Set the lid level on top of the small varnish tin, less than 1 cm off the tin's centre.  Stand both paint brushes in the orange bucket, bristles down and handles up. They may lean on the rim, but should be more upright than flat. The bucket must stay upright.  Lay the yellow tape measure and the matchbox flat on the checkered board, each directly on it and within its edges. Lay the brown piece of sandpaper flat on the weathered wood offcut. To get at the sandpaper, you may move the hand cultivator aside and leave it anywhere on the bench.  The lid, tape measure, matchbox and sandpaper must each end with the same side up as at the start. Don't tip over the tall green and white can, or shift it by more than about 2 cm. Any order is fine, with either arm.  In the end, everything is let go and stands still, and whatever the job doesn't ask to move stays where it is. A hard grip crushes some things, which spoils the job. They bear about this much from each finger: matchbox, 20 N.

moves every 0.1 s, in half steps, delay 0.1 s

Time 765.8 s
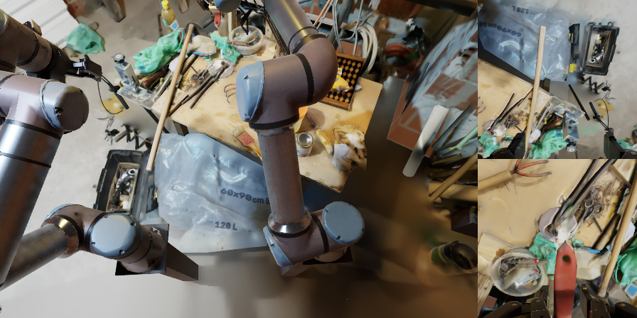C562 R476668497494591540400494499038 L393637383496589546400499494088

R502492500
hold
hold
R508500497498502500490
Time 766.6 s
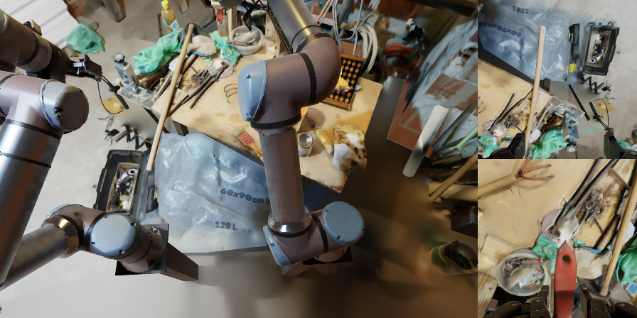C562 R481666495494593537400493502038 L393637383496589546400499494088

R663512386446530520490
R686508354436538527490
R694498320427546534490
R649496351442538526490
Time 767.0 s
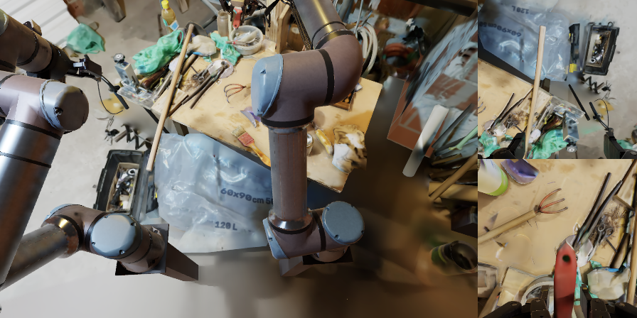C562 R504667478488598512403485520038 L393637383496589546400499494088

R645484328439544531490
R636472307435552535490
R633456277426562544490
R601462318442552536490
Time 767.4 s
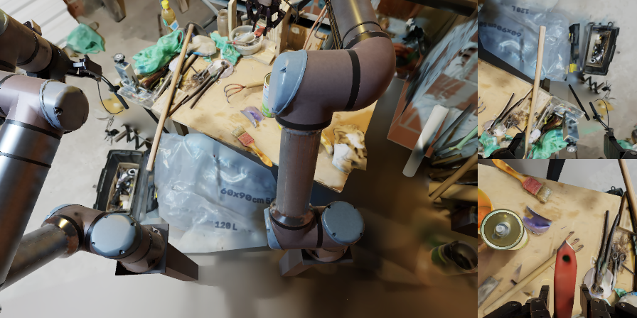C562 R520665460476597493410481540038 L393637383496589546400499494088

R588450308438558541490
R570438304436562545490
R558422293433570549490
R544410292431574554490
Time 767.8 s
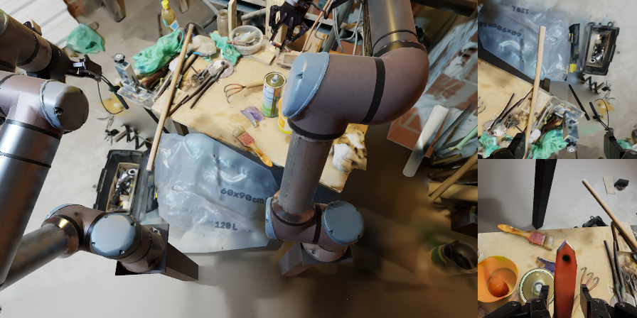C562 R530658436456587477427481566038 L393637383496589546400499494087

R528404306433576553490
R514404330437574551490
R503410357443570548490
R498420386450560542490
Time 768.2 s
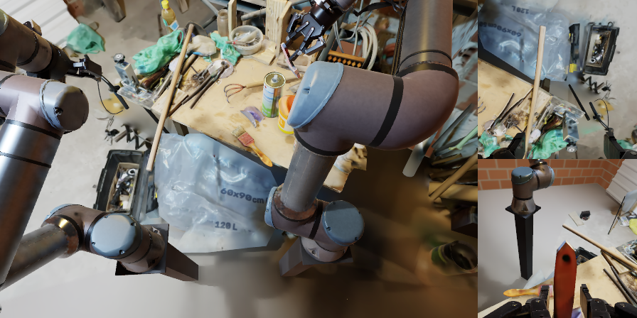C562 R534646413431567473455489589038 L393637383496589546400499494087

R495436414461550534490
R494454442471536525490
R496472464482524516490
R496486480489514509490
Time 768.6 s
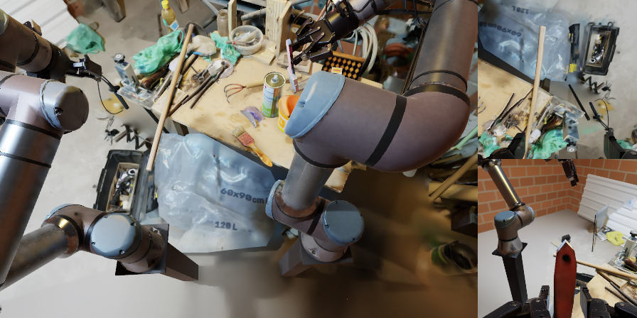C562 R533638403418553479475499597038 L393637383496589546400499494087

R499494490494508505490
R500500496
hold
hold
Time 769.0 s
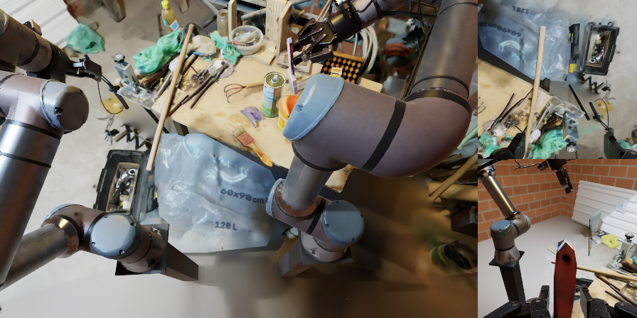C562 R533637402417552481477500597038 L393637383496589546400499494087

hold
hold
hold
hold
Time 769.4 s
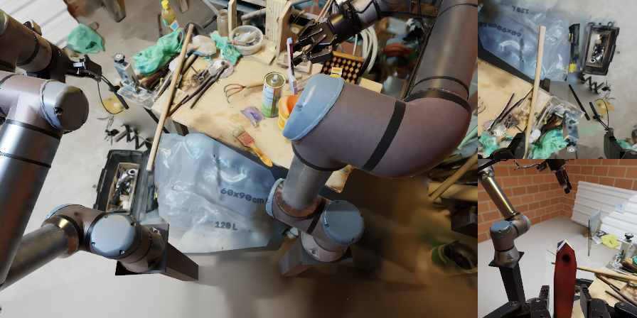C562 R533638402416551481478500597038 L393637383496589546400499494087

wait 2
R503514506
R510552523
R523610544
R533676561
R535734569
R528698553
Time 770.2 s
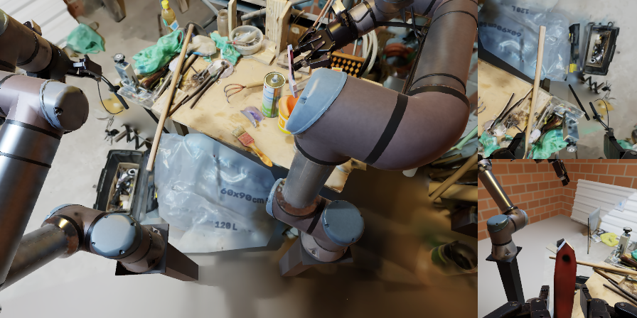C562 R536652408416551481478500597038 L393637383496589546400499494087

R523722546498500500490
R516734533
R510744519
R505730508
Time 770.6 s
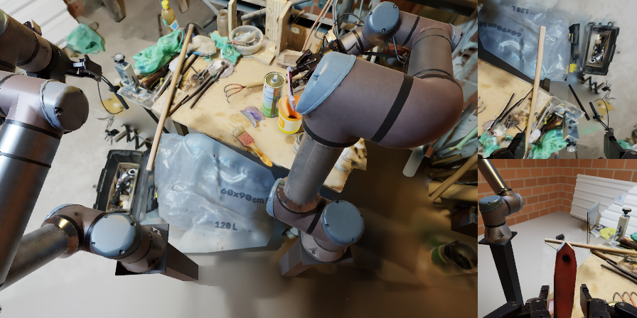C562 R539679413416551481478500597038 L393637383496589546400499494087

R500684498
R497624494
R497574494
R498538496
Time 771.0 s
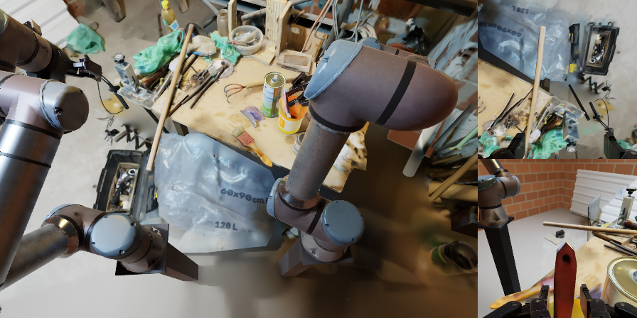C562 R539701413416551481478500597038 L393637383496589546400499494087

R500518498
R500506500
hold
R500496500
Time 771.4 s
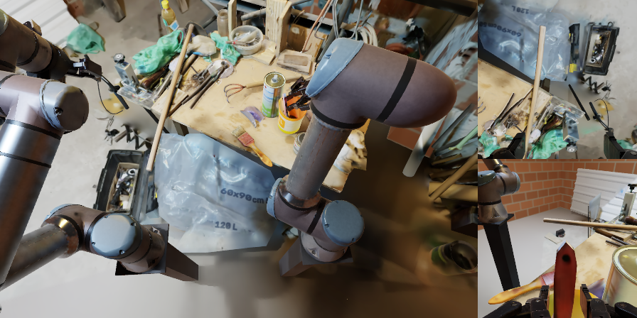C562 R539703413416551480478501597038 L393637383496589546400499494087

R500494500
R500494500
R500494500
R500494500
R500494500
R500494500
R500494500
R500494500498500500514
R500494500498500500507
R500494500498500500507
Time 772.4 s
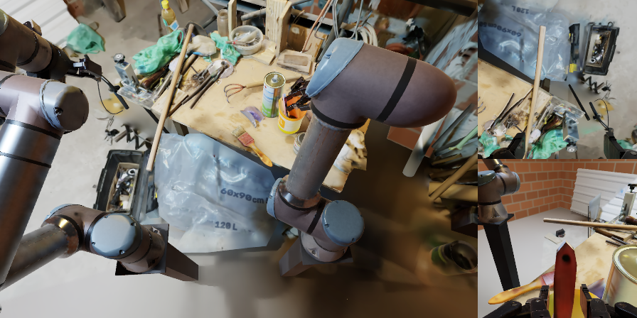C562 R539703413416551480478501597038 L393637383496589546400499494087

R500494502498500500507
R506484503500500500506
R511474505
R517466506
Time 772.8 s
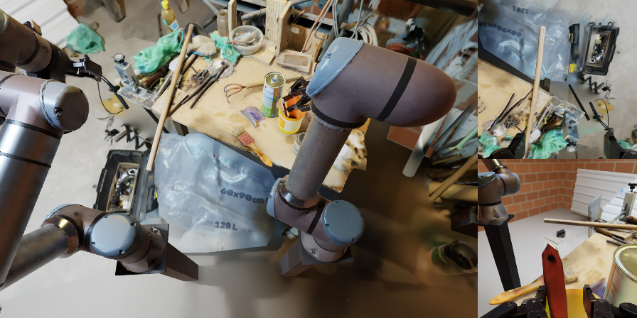C562 R539703413416551480478502597044 L393637383496589546400499494087

R521462506
R523458508
R525458507
R525458507
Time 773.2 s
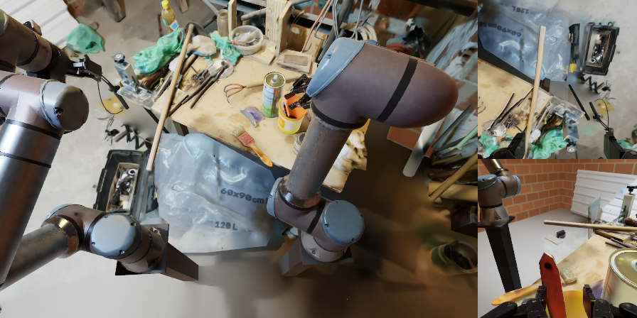C562 R542699414416551480478502597044 L393637383496589546400499494087

R525458507
R519466504
R512474503
R508482503
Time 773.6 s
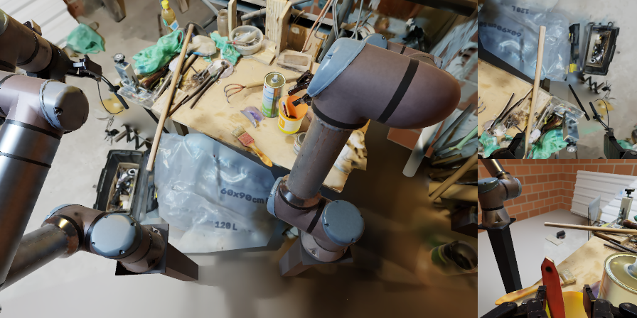C562 R544695414416551480478502597044 L393637383496589546400499494087

R504486502
R504490502
R502492502
R502494502
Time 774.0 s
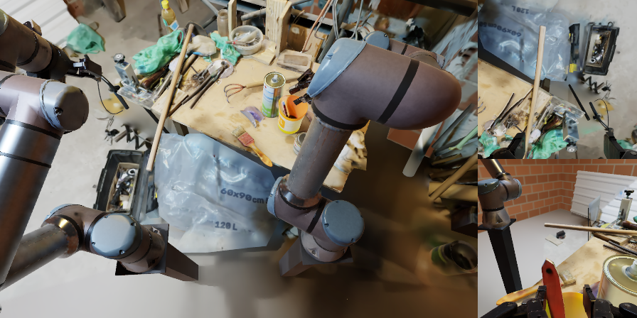C562 R545694414416551480478501597044 L393637383496589546400499494087

hold
hold
hold
R501496494504496498500
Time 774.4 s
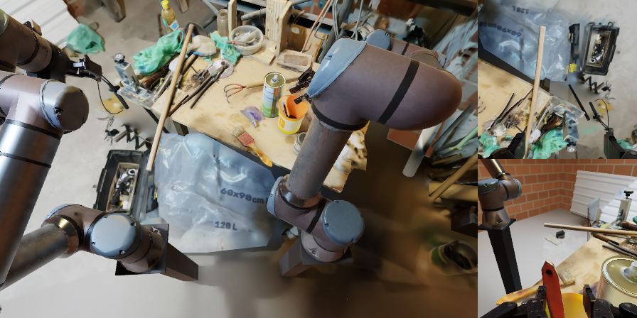C562 R545694414416551480478501597044 L393637383496589546400499494087

R505478475513488495500
R515454450529476491500
R522428421545460485500
R529408392558448482500
R533398372566436479500
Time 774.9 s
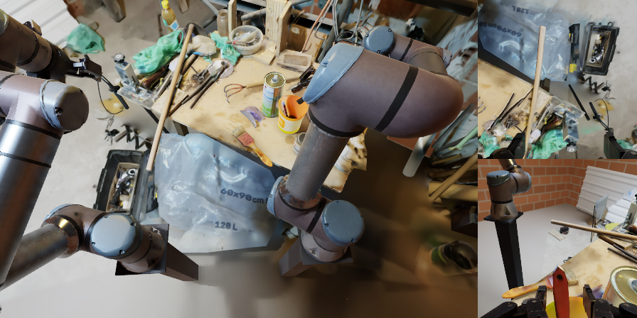C562 R547686406422559478464486592044 L393637383496589546400499494087

R533396360568430477500
R531404360564430477500
R527420372554438480500
R521440399540452484500
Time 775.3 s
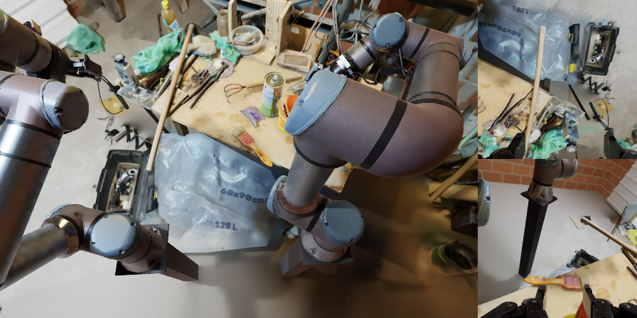C562 R551674390435572476438468572044 L393637383496589546400499494087

R513462432525468489500
R508480459513480495500
R504492477506490497500
R501498488502494500500
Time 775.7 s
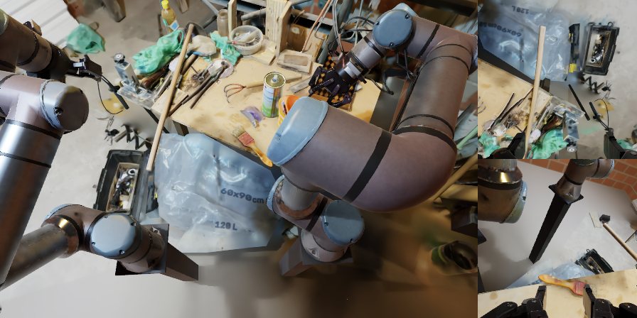C562 R553670384440577476430465562044 L393637383496589546400499494087

R499500494
R500502496
hold
R498506500502498500500
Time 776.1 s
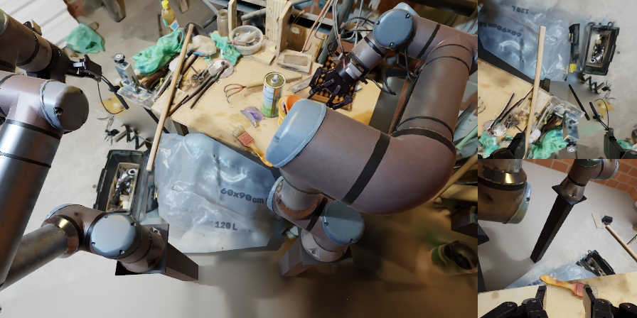C562 R553670384441577475429465561044 L393637383496589546400499494087

R494518503506494497500
R488534505511486493500
R481554508519476490500
R471574511527466485500
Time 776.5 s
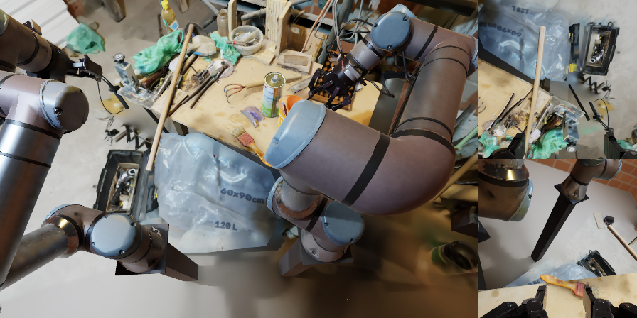C562 R552672384443578475426464558044 L393637383496589546400499494087

R463592514534456482500
R453608515542446479500
R445618514548438479500
R435624513552432476500
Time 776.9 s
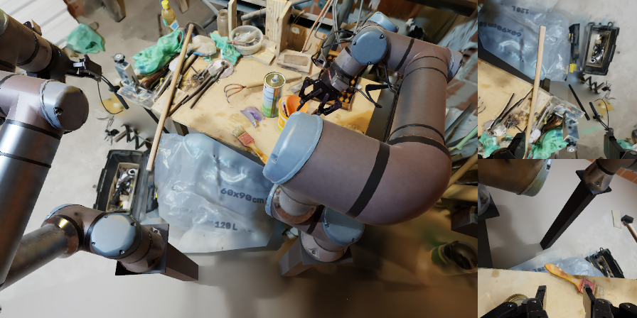C562 R546686385455587478413463533044 L393637383496589546400499494087

R429626510556428476500
R422624506558424476500
R418618501560422476500
R413608495560422478500
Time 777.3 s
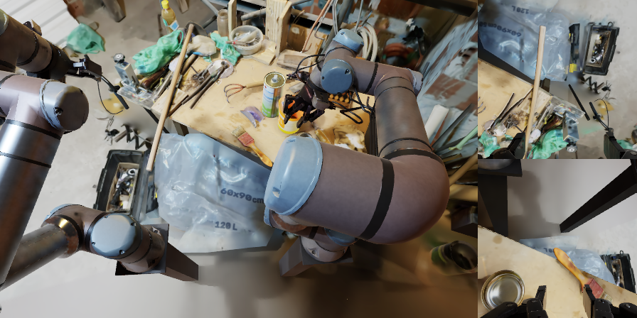C562 R539699386468594486405468501044 L393637383496589546400499494087

R412598489558424478500
R414586483556426480500
R417572477554432482500
R423560474550436483500
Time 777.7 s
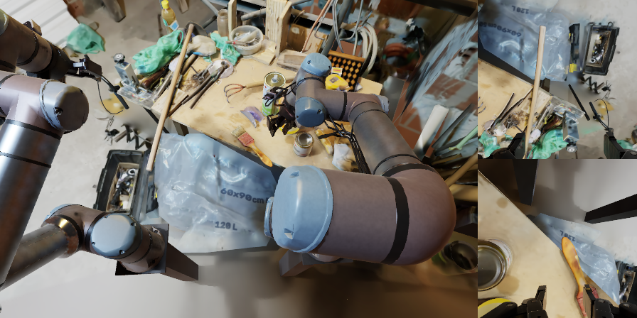C562 R529711385479598501409481465044 L393637383496589546400499494087

R431548471547444485500
R441536472539452488500
R453526475531462491500
R466518480523472493500
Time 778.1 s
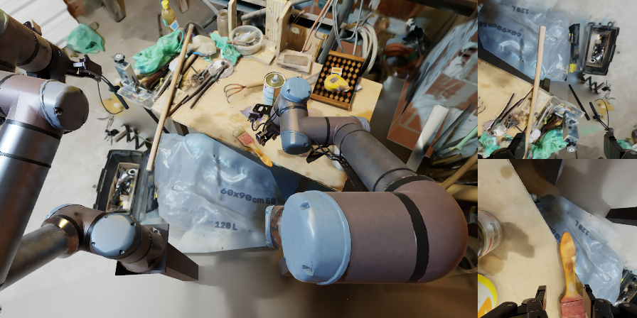C562 R521717381483597515418495442044 L393637383496589546400499494087

R476510486516482496500
R485506494510490499500
R492502497506494499500
R496500500
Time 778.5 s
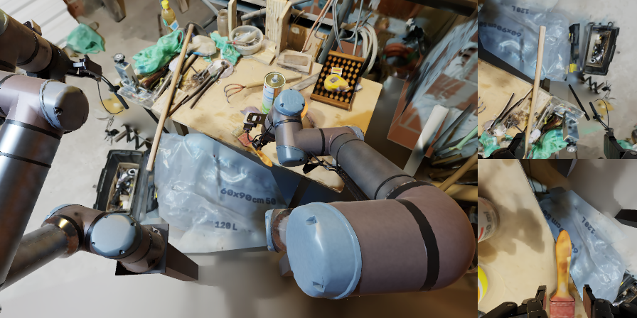C562 R518718380483597519423500436044 L393637383496589546400499494087

hold
hold
hold
hold
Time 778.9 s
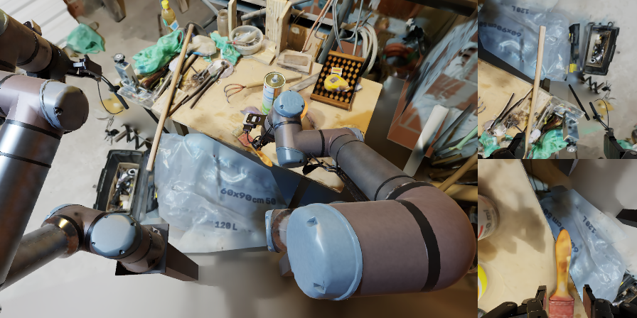C562 R518718380483597520423500436044 L393637383496589546400499494087

R500510500
R500522498
R502532496
R502540496
R502544496
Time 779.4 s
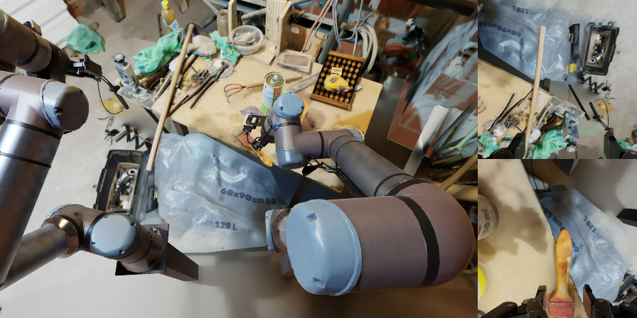C562 R518721380483596520423500436044 L393637383496589546400499494087

R502544496
R502546498
R502544498498498500500
R502536498
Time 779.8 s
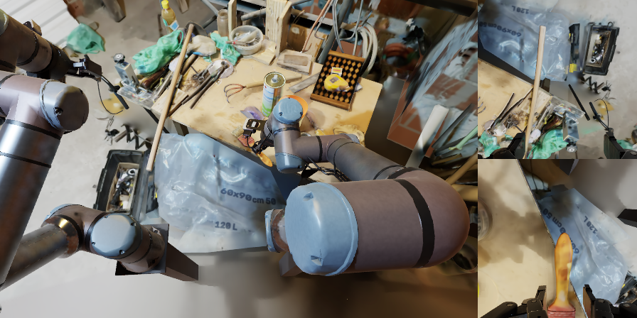C562 R518726379483597520424500435044 L393637383496589546400499494087

R502534498
R502532498
R500530500
R500528500
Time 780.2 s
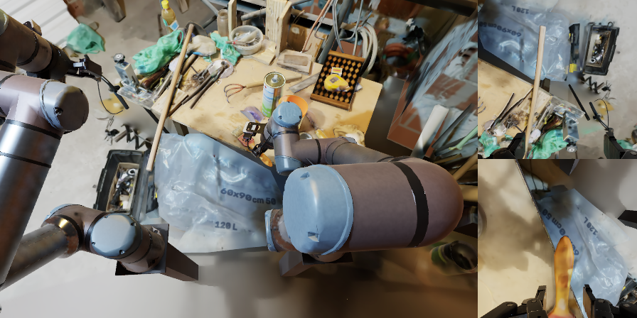C562 R518730379483597520424500435044 L393637383496589546400499494087

R500528500
R500526500
R500524498
R500522498
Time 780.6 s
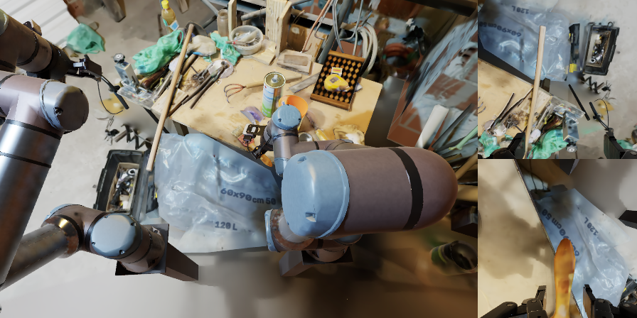C562 R518733379483597520424500435044 L393637383496589546400499494087

R500520498
R500518498
R500518500
R500516500
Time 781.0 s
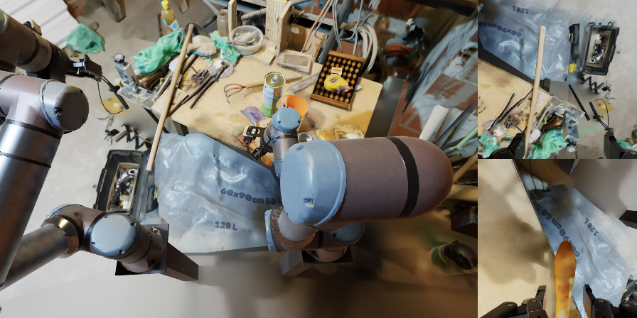C562 R518735379483597520424500435044 L393637383496589546400499494087

R500514500
R502512500
R502512498
R502510498
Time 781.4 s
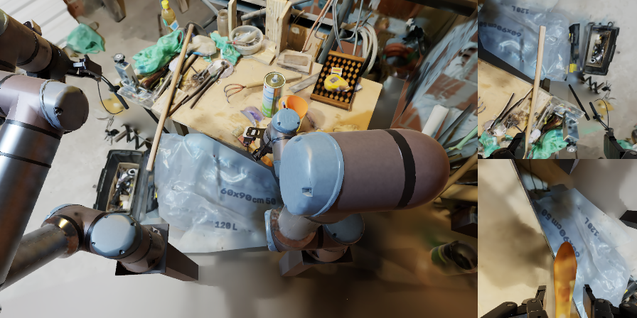C562 R518737379483597520424500435044 L393637383496589546400499494087

R500510500
R500510500
R500510500
R500510500
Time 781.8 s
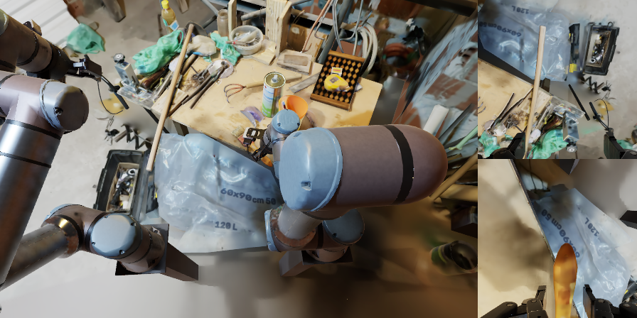C562 R518737379483597520424500435044 L393637383496589546400499494087

R500510498
R500510498
R500510498
R500510498
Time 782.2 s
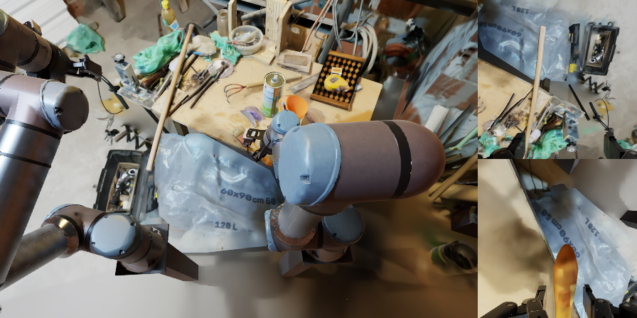C562 R518739379483597520424500435044 L393637383496589546400499494087

R500510500
R500508500
R500506500
R500504500
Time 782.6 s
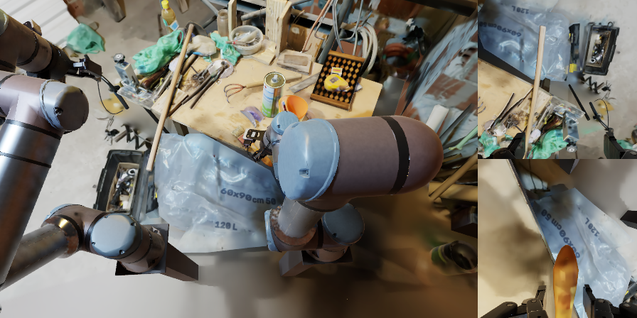C562 R518739379483597520424500435044 L393637383496589546400499494087

hold
R500502498500500500460
R500500498500500500460
R500500500500500500460
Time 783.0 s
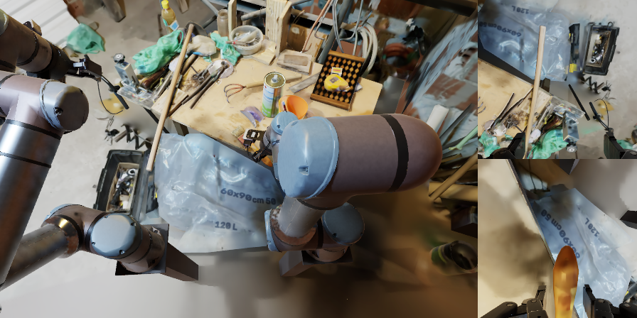C562 R518740379483597520424500435044 L393637383496589546400499494087

hold
R500500500500500500467
R500500500500500500474
R500488500500500500474
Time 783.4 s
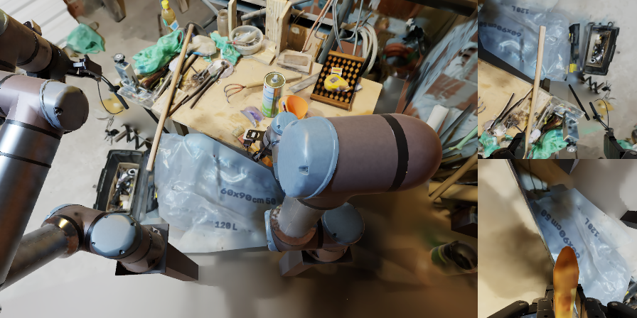C562 R518740379483597520424500435026 L393637383496589546400499494087

R500478500500500500474
R500468500
R500458502
R500456502
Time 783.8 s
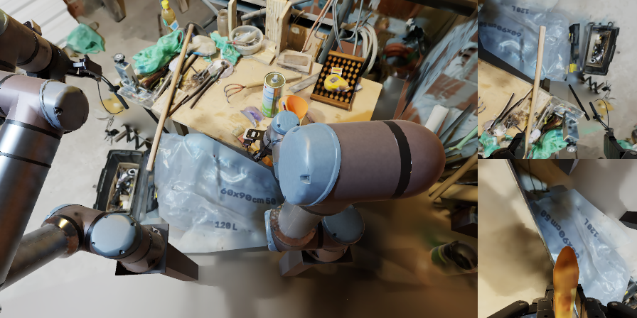C562 R518737379483597519424500435026 L393637383496589546400499494087

R500454502
R500452502
R500452504
R500452504
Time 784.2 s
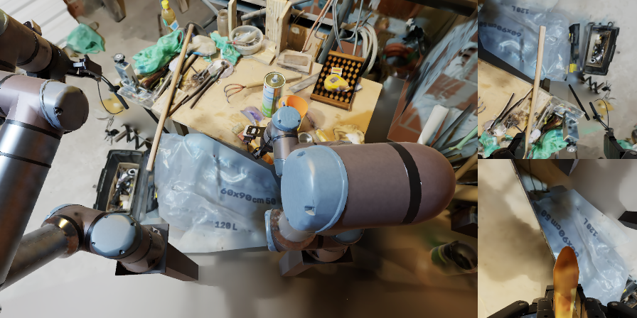C562 R518731379483597519424500435026 L393637383496589546400499494087

R500452504
R500452502
R500452502
R500452502
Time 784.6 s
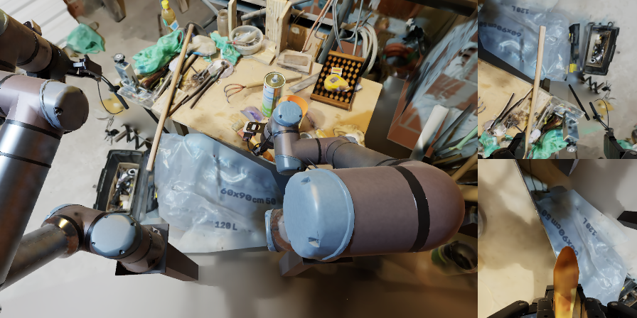C562 R518727379483597519424500435026 L393637383496589546400499494087

R500452502
R500452502
R500452502
R500452502
